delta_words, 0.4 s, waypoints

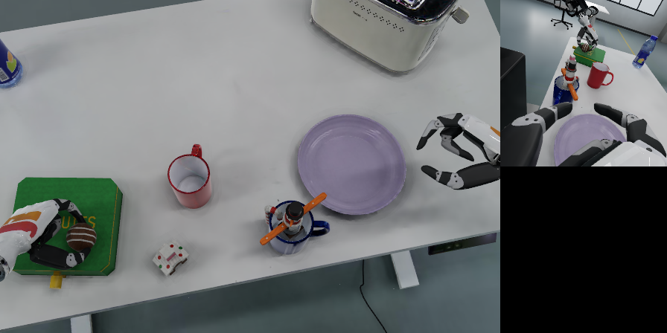R 251 724 304, -95 24 -17, -24 -27 93, 24, tips -8 108 204, -9 156 208, -16 119 145, -37 124 145, -55 128 144. L -281 870 221, 63 77 -6, -13 18 97, 46, tips -16 111 185, -12 184 187, 1 134 131, 21 141 129, 39 150 128. Camera 948, 0 93 37, 100 0 0

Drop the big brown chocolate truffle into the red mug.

R right 0 tipaway 0 open 5t500500500i500500500m500500500 L right 28 up 42 away 21 tipaway 1 tipright 3 close 46
